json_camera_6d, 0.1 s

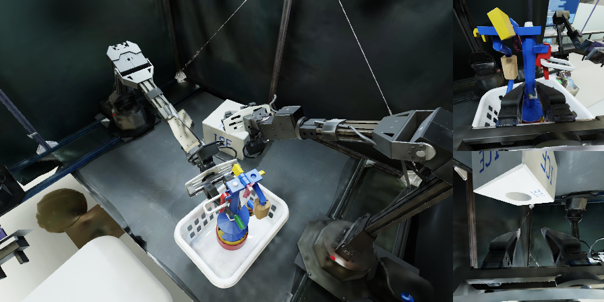R 27 -132 727, -33 -31 89, -91 34 -22, 46. L 19 139 520, 52 69 -51, -85 39 -35, 18. Camera 654, 0 -68 -73
{"right": {"position": [0.027, -0.132, 0.727], "rotation": [0.233, 0.888, 0.397, -0.913, 0.340, -0.225], "gripper": 0.046}, "left": {"position": [0.019, 0.139, 0.520], "rotation": [0.047, -0.616, -0.786, -0.851, 0.387, -0.354], "gripper": 0.018}}

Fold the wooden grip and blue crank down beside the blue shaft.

{"right": {"position": [0.027, -0.132, 0.728], "rotation": [0.233, 0.888, 0.396, -0.914, 0.339, -0.224], "gripper": 0.047}, "left": {"position": [0.021, 0.136, 0.521], "rotation": [0.057, -0.629, -0.775, -0.845, 0.383, -0.373], "gripper": 0.000}}
